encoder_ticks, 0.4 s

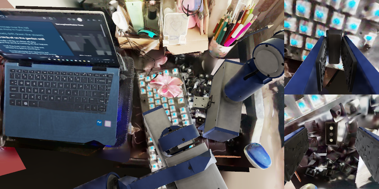R joints -43 99 62 -56 18 104 -47, 459 -109 42, -6 3 -100, 97 -23 -7, 56. L joints -117 -118 149 -68 -11 105 0, 372 7 25, 0 0 -100, -91 -42 0, 17. Camera 347 45 592, 30 4 -95, 3 -100 -3
1560,3174,2755,1414,2250,3233,1509,56,712,702,3748,1276,1921,3244,2043,17

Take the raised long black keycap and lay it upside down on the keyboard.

1559,3175,2755,1418,2250,3228,1508,57,731,692,3729,1271,1956,3249,2061,2
